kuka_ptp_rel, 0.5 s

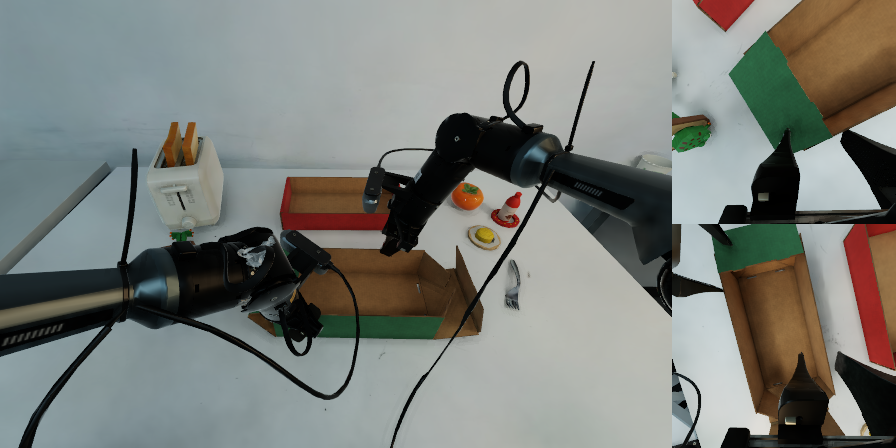R joints 22 109 -95 16 68 -59, 374 -77 141, 10 30 -95, 97 -25 2, 40. L joints -46 90 -56 23 48 -26, 264 104 87, 34 3 -94, -55 -80 -23, 66. Camera 15 32 512, 73 -2 -68, -1 -100 2

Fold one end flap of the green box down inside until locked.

R: PTP_REL {A1 -3.89, A2 -16.92, A3 24.41, A4 -4.53, A5 -15.93, A6 33.37}
R: GRIP(74.4)
L: PTP_REL {A1 -0.04, A2 -0.09, A3 -0.08, A4 0.02, A5 0.06, A6 0.18}
L: GRIP(64.9)
